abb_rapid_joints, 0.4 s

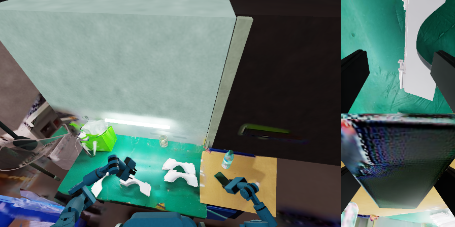R joints 104 -58 70 103 39 -75 -10, 416 -486 32, 40 24 -88, -56 83 -3, 71. L joints -127 -71 146 -115 -46 102 46, 457 239 160, 8 -23 -97, -89 43 -17, 55. Camera -45 -48 1334, 69 0 -72, -2 -100 -1
T_ROB_R: MoveAbsJ [103.6,-57.6,69.7,103.2,38.8,-75.4,-9.9], vmax, fine, tool0;
T_ROB_R: g_MoveTo 71.0;
T_ROB_L: MoveAbsJ [-127.1,-71.3,146.0,-115.4,-46.0,101.8,46.2], vmax, fine, tool0;
T_ROB_L: g_MoveTo 55.2;

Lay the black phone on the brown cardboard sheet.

T_ROB_R: MoveAbsJ [104.6,-57.9,69.4,103.5,39.4,-76.2,-9.7], vmax, fine, tool0;
T_ROB_R: g_MoveTo 72.0;
T_ROB_L: g_MoveTo 54.3;
